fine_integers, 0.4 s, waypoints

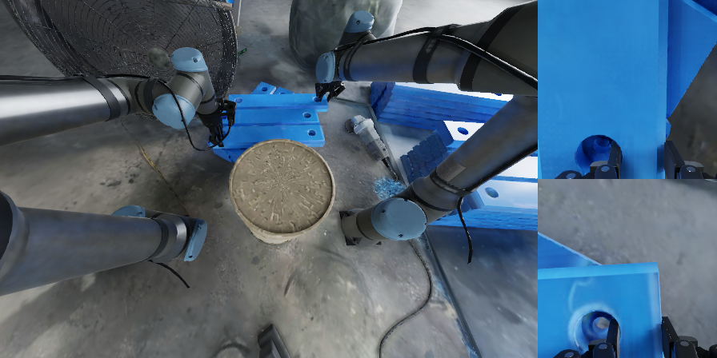R 607 -308 106, 15 -1 -99, -2 -100 0, 36. L 359 183 104, -1 -1 -100, -100 1 1, 37. Camera -68 -3 630, 42 -3 -91, -3 -100 1
60653,-30792,10580,31289,-284,2333,3583,35853,18307,10444,22043,-22201,-27,3749

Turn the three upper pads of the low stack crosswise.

59644,-31076,10542,31262,-735,2362,1,36570,18973,10432,21680,-22595,-81,39
